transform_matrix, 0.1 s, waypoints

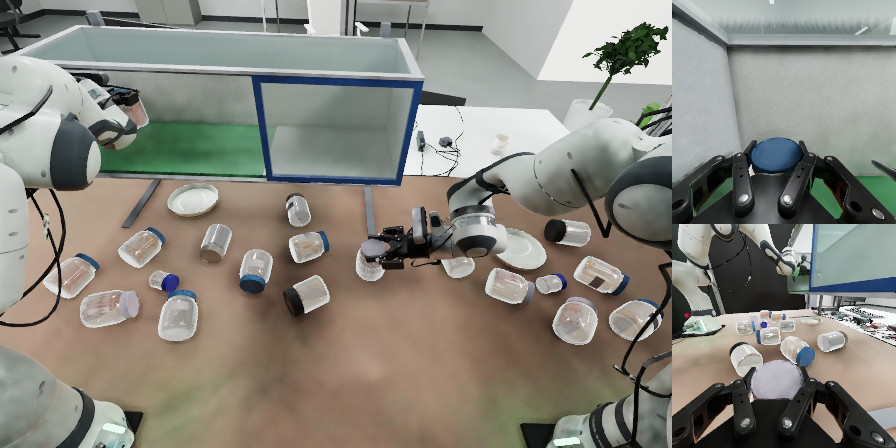R 454 -73 129, 13 94 -32, 99 -14 0, 72. L 871 721 379, 99 -1 -14, -1 -100 1, 70. Camera -144 34 822, 71 -1 -71, 2 -100 3
right matrix: 0.043 0.990 0.134 0.454 0.314 -0.141 0.939 -0.073 0.949 0.001 -0.317 0.129; gripper: 0.072
left matrix: 0.138 -0.013 0.990 0.871 0.005 -1.000 -0.014 0.721 0.990 0.007 -0.138 0.379; gripper: 0.070

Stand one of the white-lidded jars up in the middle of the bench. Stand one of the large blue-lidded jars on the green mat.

right matrix: 0.050 0.989 0.138 0.455 0.326 -0.147 0.934 -0.073 0.944 -0.002 -0.330 0.113; gripper: 0.062
left matrix: 0.106 -0.007 0.994 0.887 0.005 -1.000 -0.008 0.723 0.994 0.005 -0.106 0.365; gripper: 0.056
